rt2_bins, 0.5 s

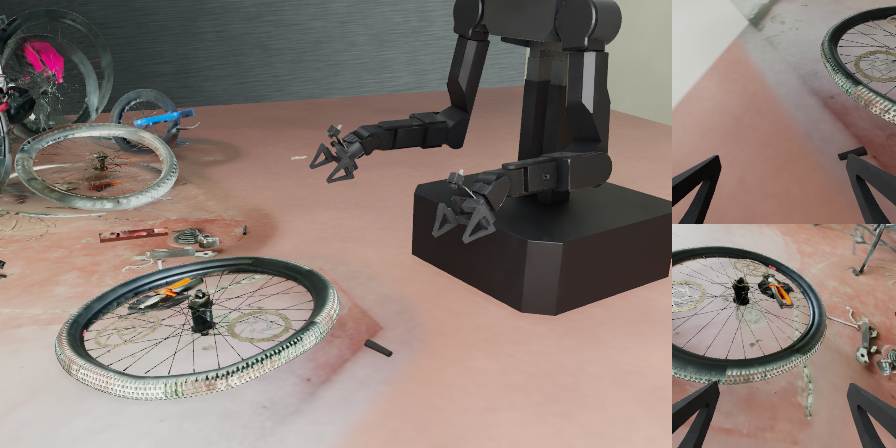R 613 -280 353, 85 -11 -51, -3 -99 17, 99. L 607 290 343, 83 12 -55, 3 -98 -18, 99. Base. Camera 1650 1478 938, -49 -80 -34, -85 53 0

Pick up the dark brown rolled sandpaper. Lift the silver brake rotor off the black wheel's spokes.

0 128 128 128 128 128 128 2 128 128 128 128 128 128 3 146 119 133
